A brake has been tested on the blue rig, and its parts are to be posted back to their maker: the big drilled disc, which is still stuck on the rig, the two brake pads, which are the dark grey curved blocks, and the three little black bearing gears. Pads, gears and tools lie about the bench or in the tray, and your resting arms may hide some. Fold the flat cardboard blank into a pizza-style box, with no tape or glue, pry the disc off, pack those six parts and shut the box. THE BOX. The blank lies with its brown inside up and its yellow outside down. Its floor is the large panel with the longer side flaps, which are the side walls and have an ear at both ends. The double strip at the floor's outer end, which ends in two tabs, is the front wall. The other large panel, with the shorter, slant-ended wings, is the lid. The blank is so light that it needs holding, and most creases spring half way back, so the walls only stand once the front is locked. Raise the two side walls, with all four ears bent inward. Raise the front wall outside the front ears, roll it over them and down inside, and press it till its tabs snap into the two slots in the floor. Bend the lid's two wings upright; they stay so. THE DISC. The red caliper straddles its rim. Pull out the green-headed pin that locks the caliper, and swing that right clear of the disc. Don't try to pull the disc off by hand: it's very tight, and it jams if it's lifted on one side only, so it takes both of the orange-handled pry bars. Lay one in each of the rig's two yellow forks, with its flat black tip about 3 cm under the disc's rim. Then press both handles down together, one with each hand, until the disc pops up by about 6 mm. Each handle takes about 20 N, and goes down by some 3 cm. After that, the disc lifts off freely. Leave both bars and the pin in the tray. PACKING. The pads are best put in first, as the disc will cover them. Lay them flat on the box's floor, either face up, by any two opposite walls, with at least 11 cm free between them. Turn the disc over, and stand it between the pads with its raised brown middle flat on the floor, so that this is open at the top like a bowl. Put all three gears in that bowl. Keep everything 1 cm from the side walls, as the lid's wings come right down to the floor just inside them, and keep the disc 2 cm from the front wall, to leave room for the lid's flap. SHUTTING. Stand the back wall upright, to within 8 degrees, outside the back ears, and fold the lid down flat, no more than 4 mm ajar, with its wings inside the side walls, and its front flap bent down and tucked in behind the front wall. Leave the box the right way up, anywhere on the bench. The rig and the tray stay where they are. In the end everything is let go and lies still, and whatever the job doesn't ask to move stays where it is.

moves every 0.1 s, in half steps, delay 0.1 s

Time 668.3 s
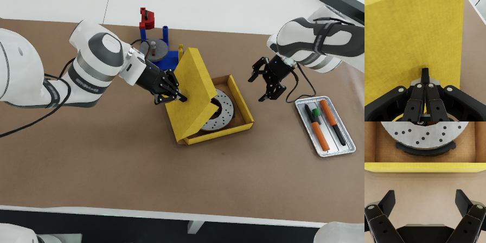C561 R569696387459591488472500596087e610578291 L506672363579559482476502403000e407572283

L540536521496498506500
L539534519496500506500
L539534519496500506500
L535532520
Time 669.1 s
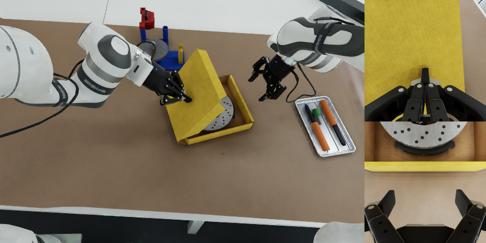C561 R569696388459590488472499596087e610578291 L509675364578560482477501403000e408574287

L523524516
L523522512
L519518509
L510514505
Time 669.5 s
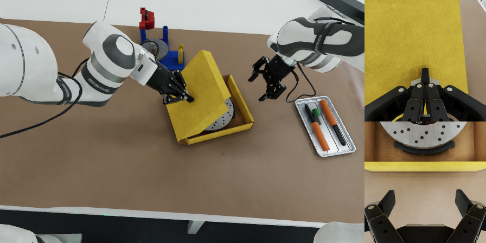C561 R569696388459590488472499596087e610579291 L512676366577562482477501403000e409575289

L502506502
hold
L494496496
L494494496
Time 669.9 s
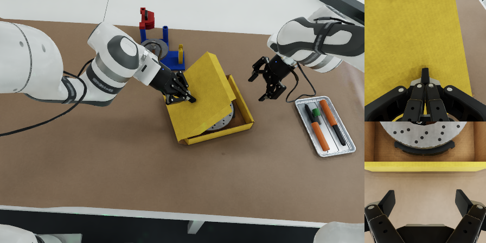C561 R569696388459590488472499596087e610579291 L513678367577561481477499403000e409577292

L494494496
L494494496
L494494496
L494494496
L494494496
L494496496
L494498496
L494500494
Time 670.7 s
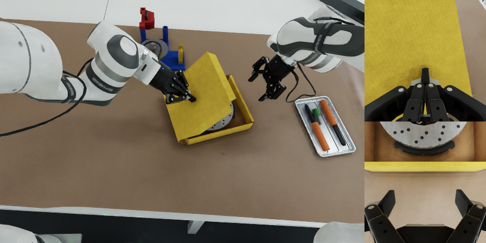C561 R569696388459590488472499596087e610579291 L513677367577561482477500403000e409576292

L494502494
L494504494
L496502496
hold
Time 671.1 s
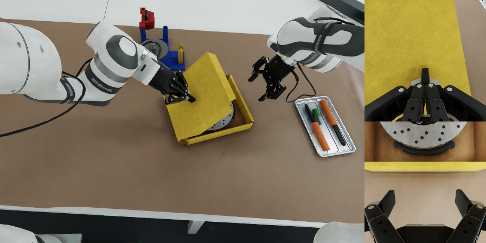C561 R569696388459590488472500596087e610579291 L512678366577562482477500403000e409576291

hold
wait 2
R494516498 L518512505502500506500
R488532495 L535524510505500514500
R481550493 L551536514505500520500
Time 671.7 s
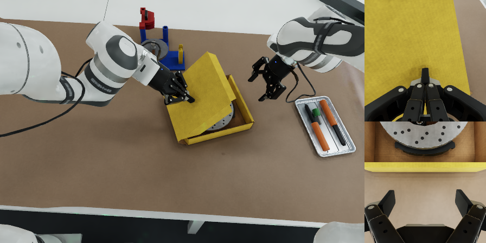C561 R569696388459590488472500596087e610579291 L512678366575563482477500403000e409576291

R477562494 L568542519506500522500
R480566497 L574548525506500526500
R486562497 L572554531506500528500
R494546500 L567558535506498530500
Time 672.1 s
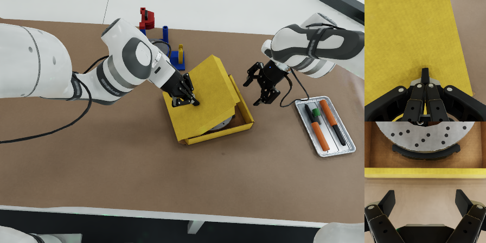C561 R565704386457589486471501596087e610581294 L518682366563576484476500403000e413578292

R502530502 L563562536508498530500
R506518504504502496500 L559562534508498528500
R508512503504502494500 L554558530506498524500
R508512503504502494500 L546550527505500518500
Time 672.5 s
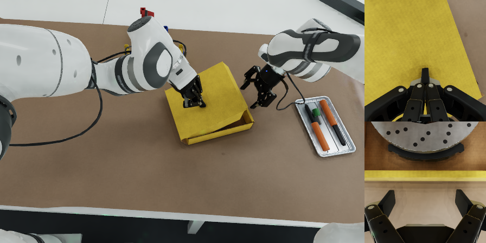C561 R564706386457589486471501596087e611582296 L522687367551585487476500403000e418580295

R506510502 L538546525503500512500
R504510500 L534544524503500508500
R504506498 L530542522500500506500
R504502498 L529542518500500506500
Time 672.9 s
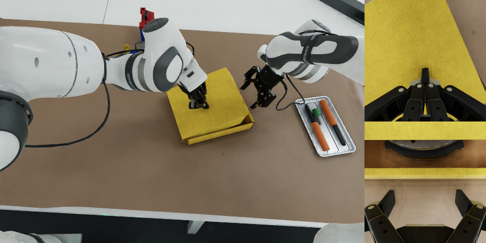C561 R565707386459590488472500596087e611582296 L525691369544589489476500403000e422583298

L529544516
L529544516500500506500
L527540514
L527534514
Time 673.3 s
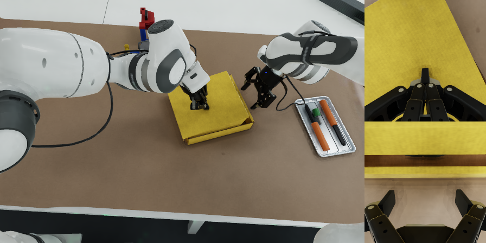C561 R565708386459590488472500596087e610582296 L525694369541590490476500403000e423584299

L525530514
L525526512
L523526512
L523524512
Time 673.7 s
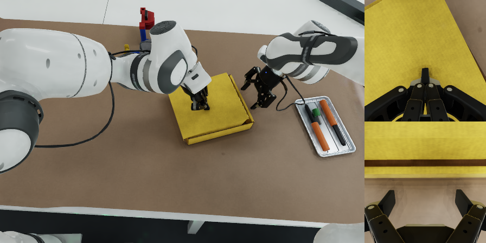C561 R565708386459590488472500596087e610582296 L526695370541591490476500403000e424585299

L521524511
L517520509
L511512507
L504506504
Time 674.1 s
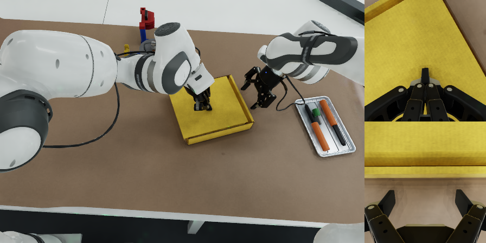C561 R565708386459590488472500596087e610582296 L528697371541591489476499403000e426587301

L498506500
L496506498
L496506498
L496506498
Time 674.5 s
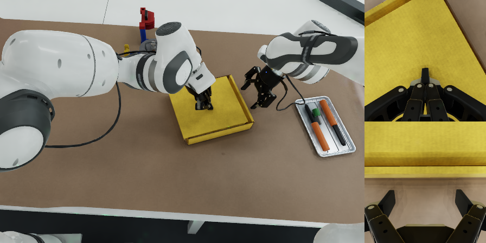C561 R565707387459591488472500596087e610582296 L529697371541590490476500403000e426588302

L496506498
L496506498
L496506498
L492482497
L490458497
L459454491500500496500
L431450485499500492500
L426454479497500492500
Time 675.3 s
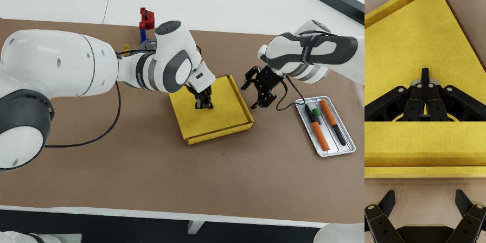C561 R565707386459591488472500596087e610582296 L528696373542590490477500403000e425587301

L408458468497502490500
L399462457497504488500
L392466451497504486500
L411468454497504488500
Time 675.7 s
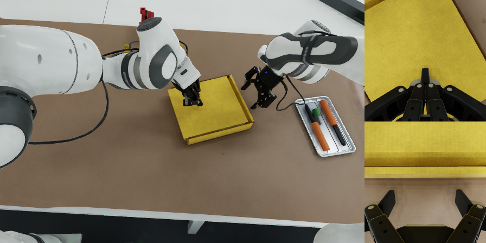C561 R565707386459591488472500596087e610582296 L518694373545589489478500402000e420583299

R496500498 L406470453497502488500
R492500497 L406470451497502486500
R488500495 L398470449497504484500
R481500493 L390474450497504484500
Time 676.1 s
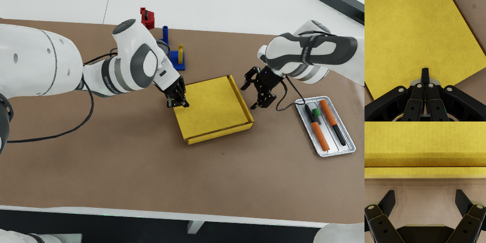C561 R565708386459591488472500596087e610582296 L506694372550586489478499402000e415579295

R479498493 L390478450497504484500
R475498494 L421498454499504488500
R475498494 L451518457499504490500
R480498495 L483530463499504492500
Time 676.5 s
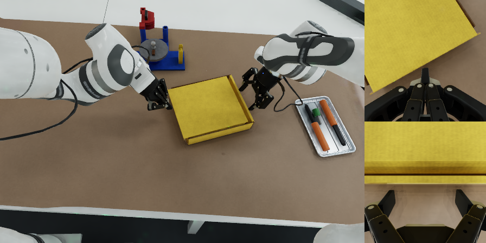C561 R562708385460591487471501596087e609582296 L493696369554583487478499403000e410576291

R486498499 L500536472502502494500
R492498503 L505524484504502494500
R494498504 L507512487504502494500
R494500504 L513498491502502494500
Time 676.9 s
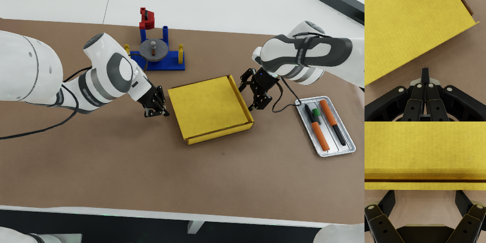C561 R561707384460591486471502596087e609582295 L491702367554583486477498403000e410577292

R494500504 L520488495502500494500
R494500504 L528482498504500494500
R496498502 L532482502504500494500
R496498502 L534484502502500494500
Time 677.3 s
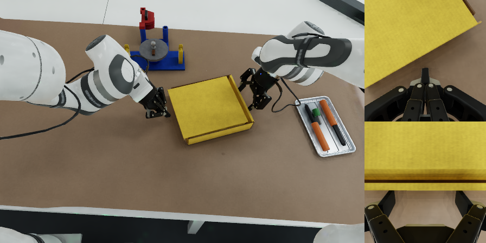C561 R561708384460591488472501596087e609582295 L493702366554583486476499403000e411577293

R496498500 L534486504500498494500
R496498500 L534486504
L532486506
L532486504
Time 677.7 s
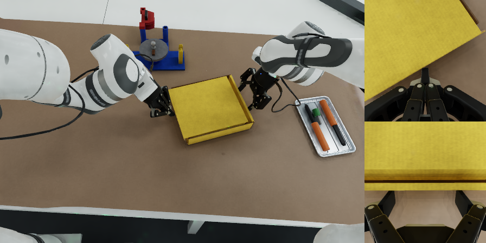C561 R561708385460591488472500596087e609581295 L496702367554583486476499403000e412578294

L530486504
L530484504
L534484506
L538484505
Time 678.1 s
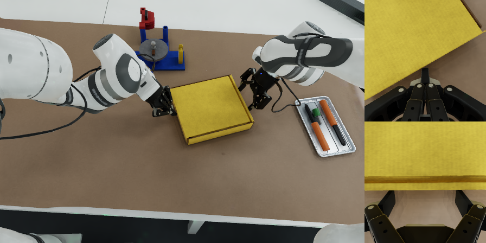C561 R561707385460591488472500596087e609581295 L498702368555583486477499403000e412579295

L538484505
L534484506
L530484504
R496500500 L530484504
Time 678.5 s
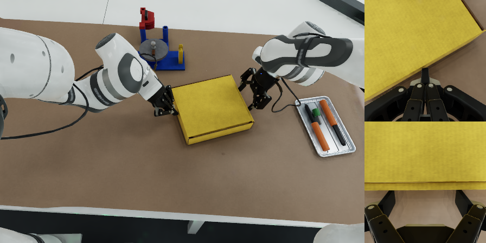C561 R561707385459591488473500596087e609581295 L499702368554583486477499403000e413579296

R496500500 L530484504
R496500500 L530484504
R496500500 L530484504
R496500500 L530484504
R496500500 L530484504
R496500500 L530484504
R496500500 L530484504
R514488505 L512482497
R535476510 L493480490
R553454514 L471476484502500496540
R574436519 L448472478502500496540
R573434517 L440470474502502496540
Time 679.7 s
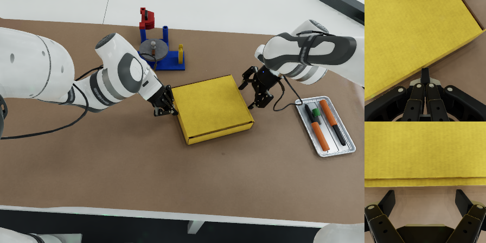C561 R563705386458590489473500596087e609581294 L498702368554583486477499403007e412579296

R573430517 L421454465502502494540
R569428515 L413440456502502494540
R569426515 L402428449502502494540
R557442510 L420434452502502494536
